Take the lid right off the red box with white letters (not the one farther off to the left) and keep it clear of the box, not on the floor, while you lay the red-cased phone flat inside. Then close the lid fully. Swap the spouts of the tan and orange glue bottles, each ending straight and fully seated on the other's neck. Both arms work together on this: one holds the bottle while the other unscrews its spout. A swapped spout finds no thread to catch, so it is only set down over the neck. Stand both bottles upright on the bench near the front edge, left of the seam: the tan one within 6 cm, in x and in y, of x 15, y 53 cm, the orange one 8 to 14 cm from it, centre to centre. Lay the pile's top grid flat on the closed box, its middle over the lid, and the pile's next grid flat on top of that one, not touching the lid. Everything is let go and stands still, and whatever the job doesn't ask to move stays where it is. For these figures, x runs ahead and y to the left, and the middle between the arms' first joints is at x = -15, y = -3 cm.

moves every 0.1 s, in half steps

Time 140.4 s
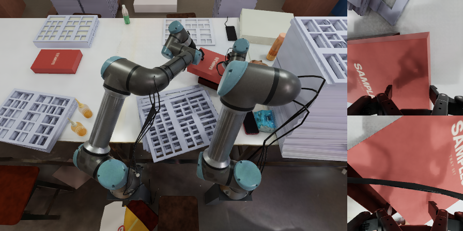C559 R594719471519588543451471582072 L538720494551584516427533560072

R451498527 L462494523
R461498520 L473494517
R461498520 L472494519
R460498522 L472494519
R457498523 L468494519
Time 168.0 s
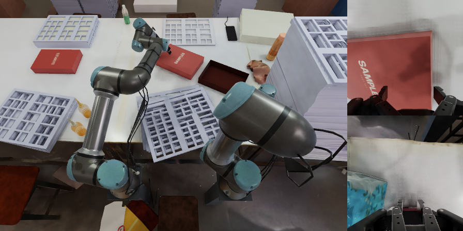C559 R606743380504600500400504494032 L482735526551585515427533560087

R500458511500500500540
R499458517499500502540
R499458523499500502540
R496462529499500502540
R496466535499500502528
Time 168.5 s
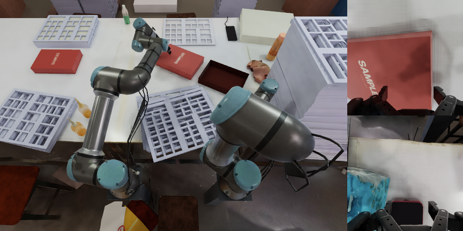C559 R606737383504600500400504494072 L482735526551585515427533560087

R496472540499500502515
R496480544501500503516
R495486546501500503505
R497488547
R496490549
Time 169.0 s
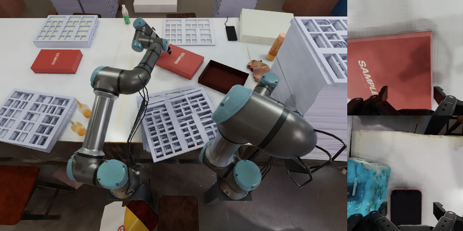C559 R605734389503600500400503494087 L482735526551585515427533560087

R497492547
R497494538
R496494535499500502500
R496494533
R495494531
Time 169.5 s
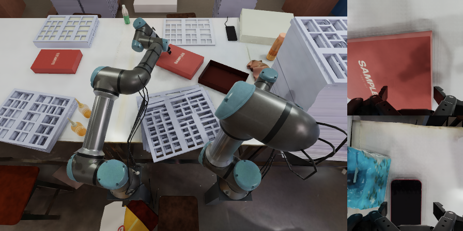C559 R605733395502600500400502494087 L482735526551585515427533560087

R496494529
R496494529499500502500
R497496527
R498496525
R497496523
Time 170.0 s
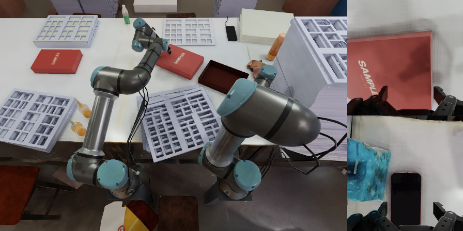C559 R605733399501600500400501494087 L482735526551585515427533560087

R498496521
R497496518501500503500
R497496516
R497496516
R498496514
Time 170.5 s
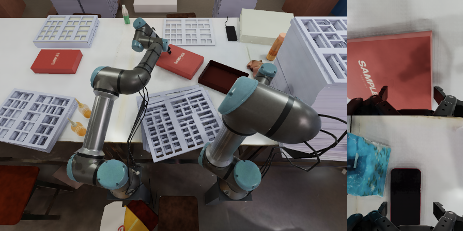C559 R604732402501600500400501494087 L482735526551585515427533560087

R499496513
R498496510
R498496510
R498498510
R498498510
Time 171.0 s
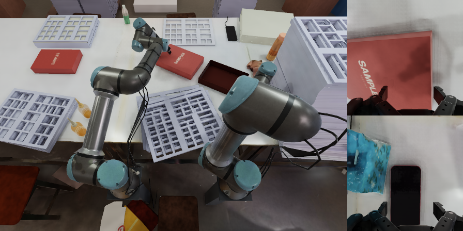C559 R604732403500600500400500494087 L482735526551585515427533560087

R499498508
R499498508
R499496508
R499496508
R499496508
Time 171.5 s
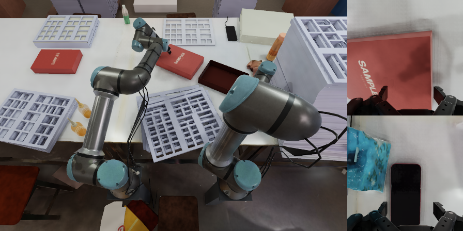C559 R604732405500600500400500494087 L482735526551585515427533560087

R498496510
R498498510
R497498507
R498498506
R498498504
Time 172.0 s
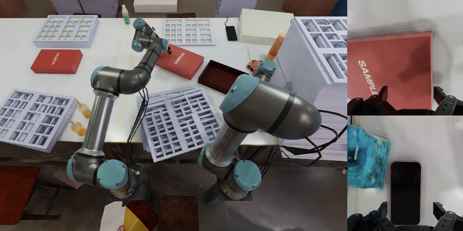C559 R604732406500600500400500494087 L482735526551585515427533560087

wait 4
R500508500
R504518502499500502500
R506528502
R507536503
R508540501
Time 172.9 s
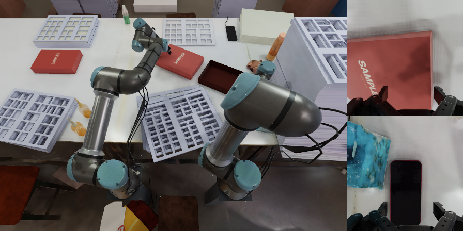C559 R605734406500600500400500494087 L482735526551585515427533560087

R508542501
R508544501
R506544501
R506544501
R504544500500502500500
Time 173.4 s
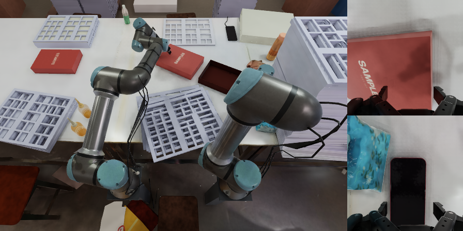C559 R606740407499600500400499494087 L482735526551585515427533560087

R503544499
R503544499
R501538498
R501532498
R501524498
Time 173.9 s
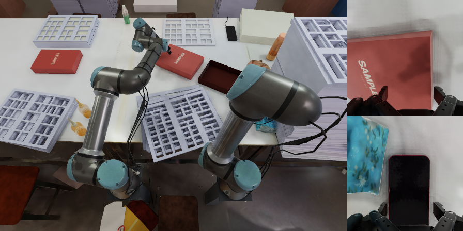C559 R606746407499600500400499495087 L482735526551585515427533560087

R501516498
R501510498
R501506498
R501504498500500500460
R501504498500500500460
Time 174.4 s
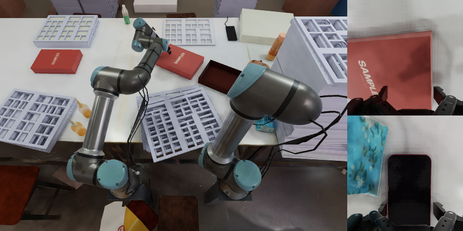C559 R606748407499600500400499495087 L482735526551585515427533560087

R501502498500500500460
hold
R500502500500500500460
R500502500500500500460
R500490500500500500460
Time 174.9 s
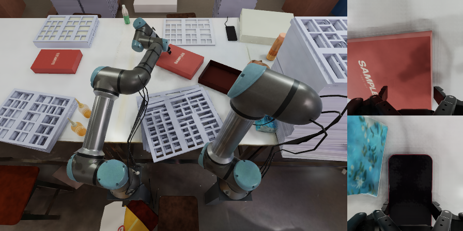C559 R606748407500600500400500495079 L482735526551585515427533560087

R501480498
R499468497
R500458500
R501452503
R501450503
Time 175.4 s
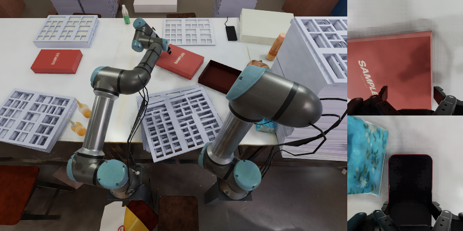C559 R606744406499600500400499495079 L482735526551585515427533560087

R501450503
R501448503
R501448503
R501448503
R501448503
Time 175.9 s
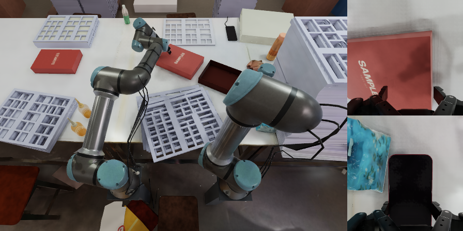C559 R606738406499600500400499495079 L482735526551585515427533560087

R501448503
R501460503
R501472503
R501482503
R501488503
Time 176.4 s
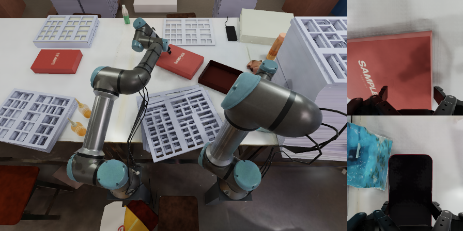C559 R606732407499600500400499495079 L482735526551585515427533560087

R501492503
R501494503
R501494503
R499496502
hold
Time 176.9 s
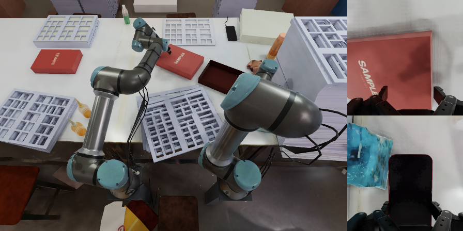C559 R606731407499600500400499495079 L482735526551585515427533560087

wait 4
R493496536500496500490
R466488618500484500490
R428484696500472500490
R411486716500468500490
R423492674500474500490
